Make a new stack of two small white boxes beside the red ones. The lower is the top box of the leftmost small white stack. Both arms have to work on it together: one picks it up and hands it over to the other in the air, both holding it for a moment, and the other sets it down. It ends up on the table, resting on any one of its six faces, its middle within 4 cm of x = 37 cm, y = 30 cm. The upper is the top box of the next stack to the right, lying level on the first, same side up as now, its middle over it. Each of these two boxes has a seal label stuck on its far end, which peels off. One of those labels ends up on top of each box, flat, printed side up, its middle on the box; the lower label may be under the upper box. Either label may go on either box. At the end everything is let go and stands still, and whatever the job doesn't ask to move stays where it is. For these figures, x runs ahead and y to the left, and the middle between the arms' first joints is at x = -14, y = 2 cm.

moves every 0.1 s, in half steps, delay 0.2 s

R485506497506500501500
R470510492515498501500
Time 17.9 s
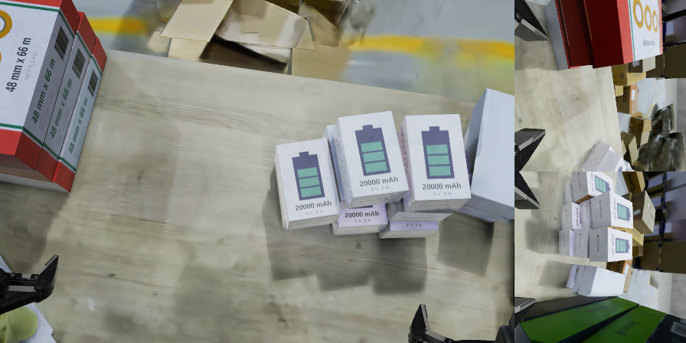C573 R563691267505558581600497496107e550630142 L424693288536559572590498456107e412632168

R448526495515498503500e523492495
R438532506517498502500e535508509
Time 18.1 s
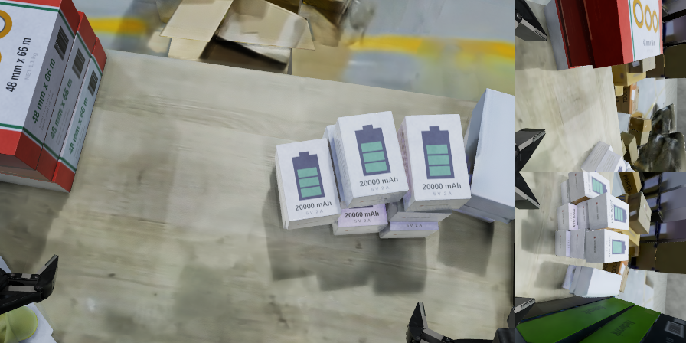C573 R560690267504552585600498496107e551629141 L424693288536559572590498456107e412632168

R423530532515494503477
R422530553513496501477
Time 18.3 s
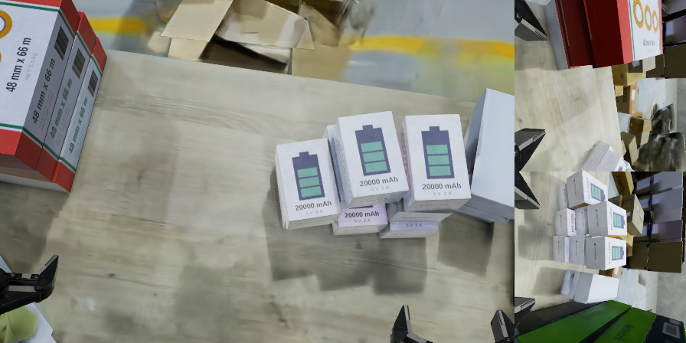C573 R557692267505548587600498495107e552629141 L424693288536559572590498456107e412632168

R422522571515498503483e508562562
R423522577513500503500e516564572
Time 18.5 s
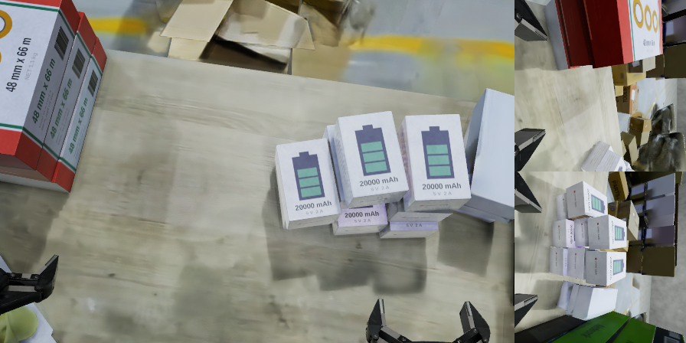C573 R547696272503543590600498497087e553634146 L424693288536559572590498456107e412632168

R420520573512496499500
R419516567510496500500
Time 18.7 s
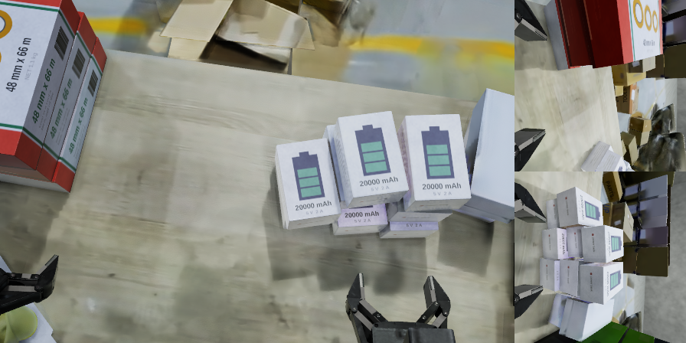C573 R541698277504540592600500496084e552638150 L424693288536559572590498456107e412632168

R424518552507496503500e498540562
R430514543505496503500e511534559
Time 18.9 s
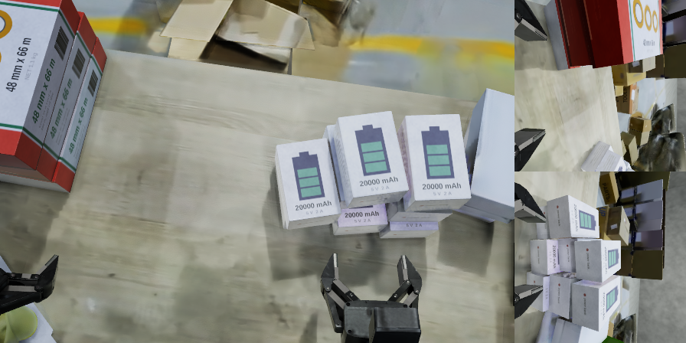C573 R534701284502537593600499498084e552644157 L424693288536559572590498456107e412632168

R443512527
R455508518
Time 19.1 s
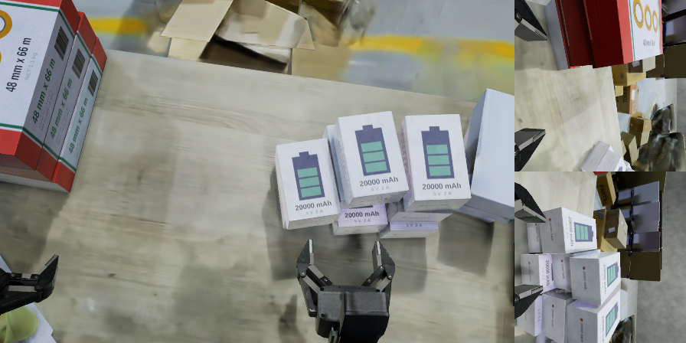C573 R526703288502535594600500498084e551647163 L424693288536559572590498456107e412632168

R475504508e511510520
R491500504e520506514
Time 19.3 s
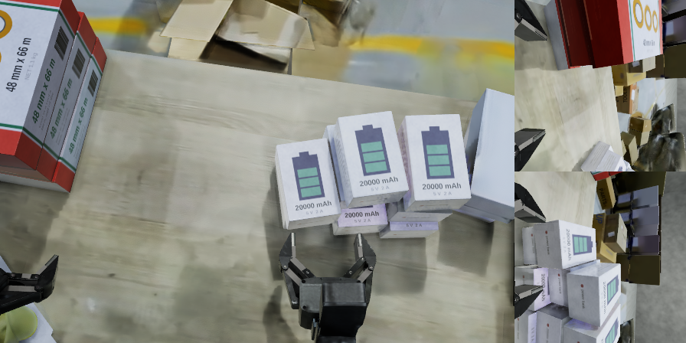C573 R521704291500534594600500500084e551649166 L424693288536559572590498456107e412632168

hold
hold
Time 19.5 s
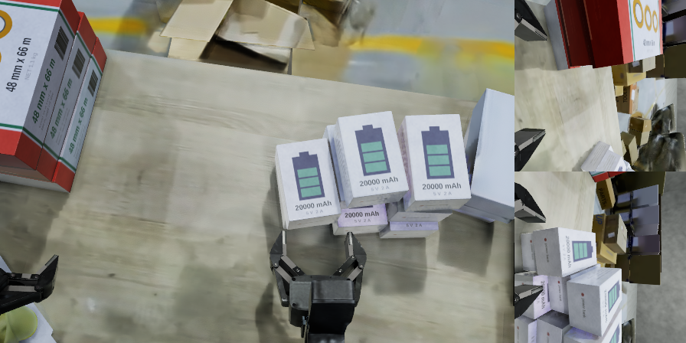C573 R519704291501534594600501499084e551650168 L424693288536559572590498456107e412632168

hold
hold
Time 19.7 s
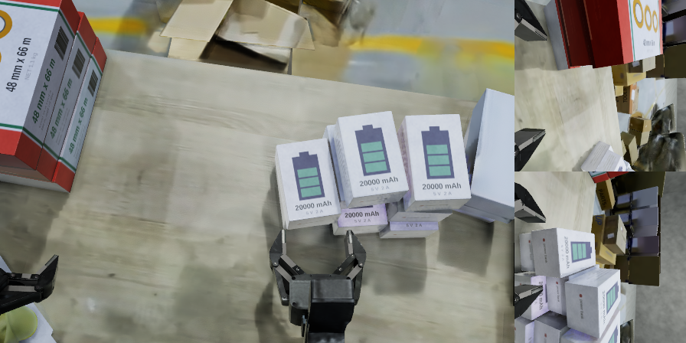C573 R519704292500534594600500500084e552651169 L424693288536559572590498456107e412632168

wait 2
R498508519
R494514538
R494508544e518518551 Le464482502
R496502538e529516549 Le452478505
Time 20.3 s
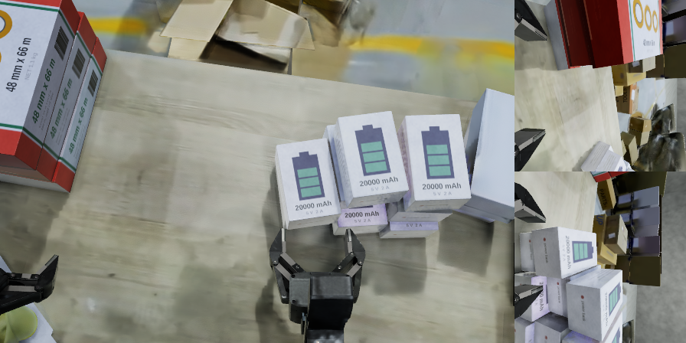C573 R518706293500535594600500500084e553651171 L424693288536559572590498456107e412632168

R491498523 L501504494
R486496509
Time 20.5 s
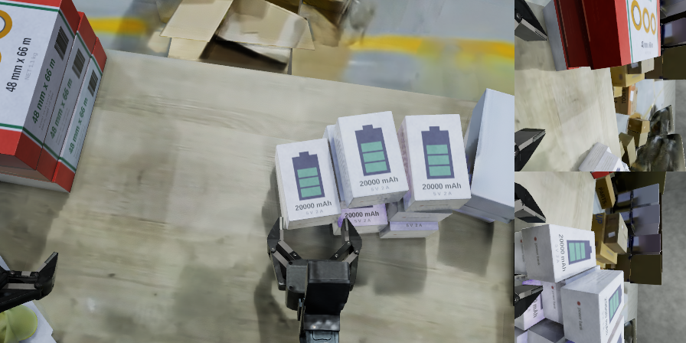C573 R518707298501535594600501499084e554653176 L424692288536558573590498456107e409630169

R471500498 Le459480507
R460500495500500498500e505506521 Le449476509
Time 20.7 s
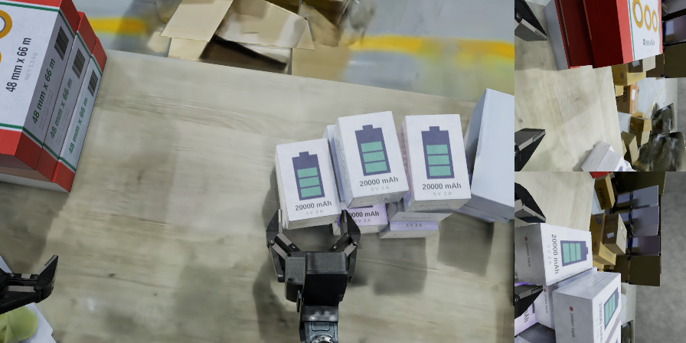C573 R517706299500534594600500499084e555654178 L424693288536559572590498456107e407630169

R469500507e516508533 L500504498
R489500523
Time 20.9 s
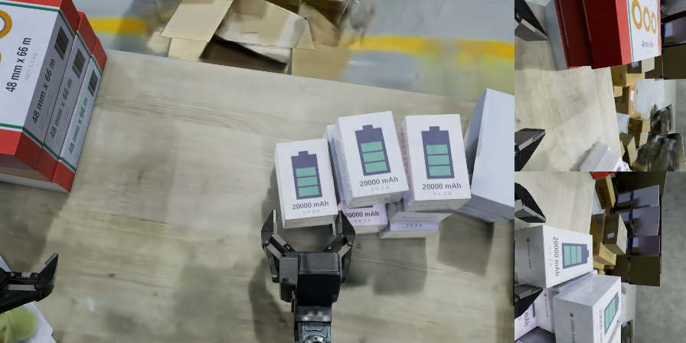C573 R515706299501534594600500498084e555654179 L424692288536558573590498457107e405628169

R503498530
R502500528 Le465482510
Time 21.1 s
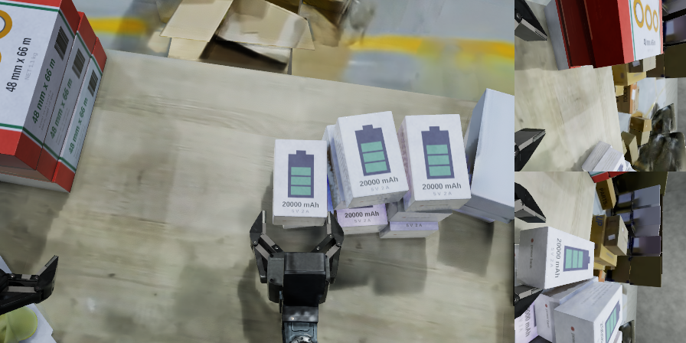C573 R512707300501535594600500499084e556655182 L424693288536559572590498456107e403627170

R500500518502502502472e517504529 Le465480508
R500498508502502502472e524502525 L501502496
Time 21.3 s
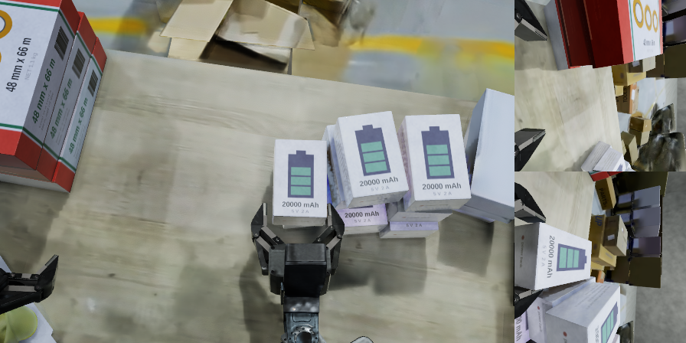C573 R513707302501535594600499500084e556655184 L424693288536558573590498457107e402627170

R497498503502496498481 L508488498495508495460
R498498502500498498483 L513474501492516492460
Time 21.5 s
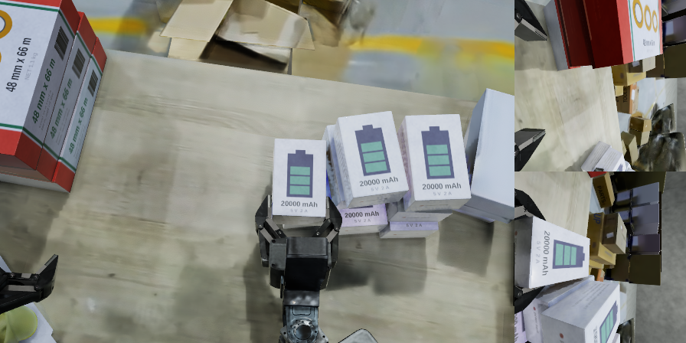C573 R513707304502534594600500498074e557656186 L424693288536559572590498456107e399625171

R491486496502496498484 L514452507490526490460
R483472489503494497484 L520444506485532487460
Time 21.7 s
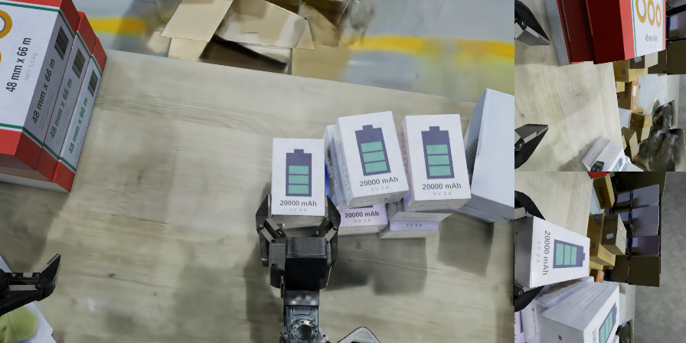C573 R513707304501534594600500499073e559656188 L426692287541560569588494453090e397625172

R472452474513484493490e540492495 L521436510485536487470
R465438465522476489490e554488492 L523434509485538487483
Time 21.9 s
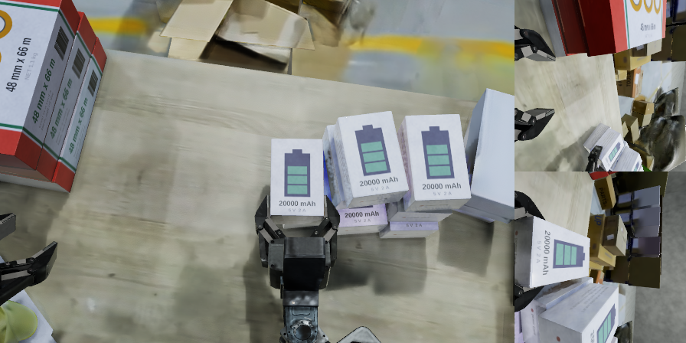C573 R512706303500534594600498500073e560655187 L428687287551561560582486444060e392623175

R463434455529466483490 L527436510485538487495
R462432449531460481490 L531440509485538487500
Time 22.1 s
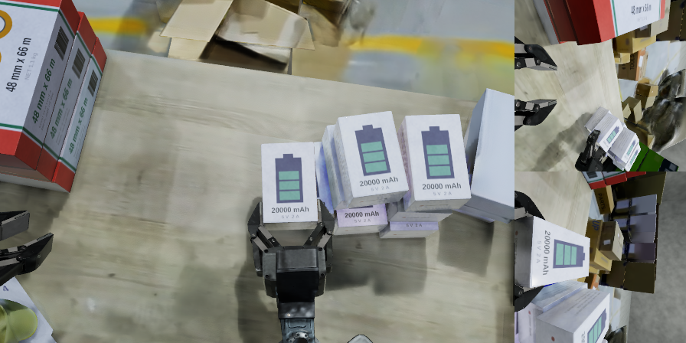C573 R509702300495529595600495506073e564654186 L431681286563561548573477435040e386622181

R464442451530460479490 L541454509485538487500
R466444458531460481490 L549464509484538485500
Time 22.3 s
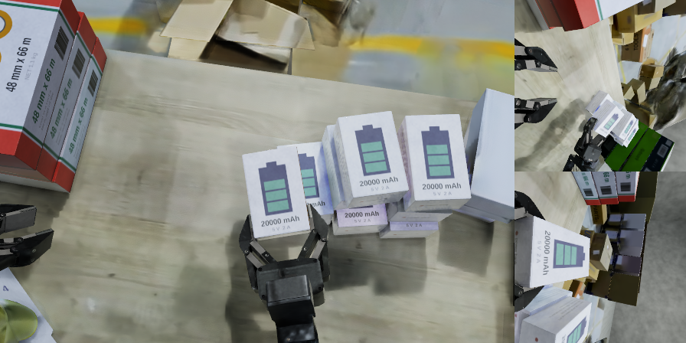C573 R505695295484520597597487519073e570653185 L434675286572560535561468427038e380621189

R466446469532460480490 L562472504482538484500
R468448476532460480490 L567478505482538486500
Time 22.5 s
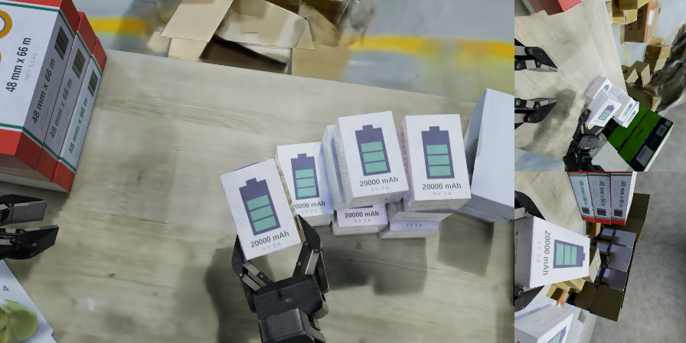C573 R501690290471512595592477531073e576650185 L439671286580557520548460422038e375620198

R468450478532460480490 L569480505482540486500
R471448480534460480490 L568482503482538486500
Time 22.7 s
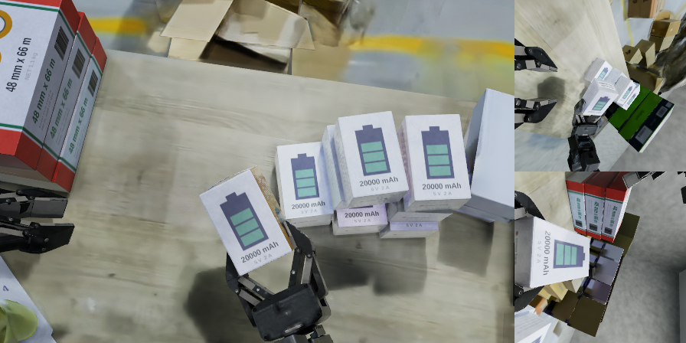C573 R497686286458504591585466541073e581649187 L445668286585552505534452419038e372619209

R470448478532460480490 L566482503483536487500
R471450480532460480490 L563480506483536487500
